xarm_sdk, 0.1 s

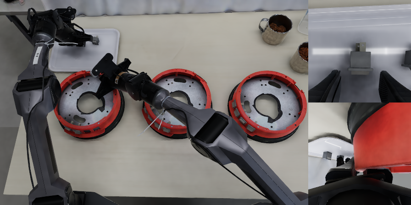R 421 257 67, 45 68 -58, -83 55 0, 13. L 578 383 31, 32 -3 -95, -6 -100 1, 43. Camera 0 1 853, 38 8 -92, 6 -100 -7
right.set_servo_cartesian([421.2, 256.5, 66.8, 179.7, 54.5, -123.9])
right.set_gripper_position(107)
left.set_servo_cartesian([577.8, 383.3, 31.1, 179.4, -18.8, -3.3])
left.set_gripper_position(363)

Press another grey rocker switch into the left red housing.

right.set_servo_cartesian([411.5, 255.8, 49.0, 179.9, 52.0, -122.7])
right.set_gripper_position(0)
left.set_servo_cartesian([579.7, 383.5, 25.4, 179.4, -19.2, -3.8])
left.set_gripper_position(313)
